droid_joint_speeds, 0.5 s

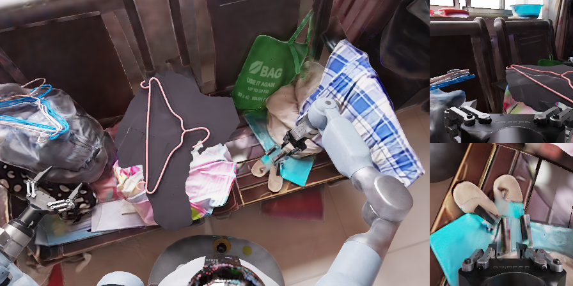R joints 6 56 -56 52 -1 24 -71, 518 -233 41, -18 23 -96, 79 62 0, 32. L joints 92 -69 -102 -116 -27 30 75, 302 458 383, 89 -36 -29, -37 -93 0, 104. Camera 132 20 1319, 30 2 -95, 7 -100 0

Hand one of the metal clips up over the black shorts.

[0.01, 0.01, -0.08, -0.02, 0.03, 0.00, 0.06, 0.70, 0.00, 0.00, 0.00, 0.00, 0.00, 0.00, 0.00, 0.00]
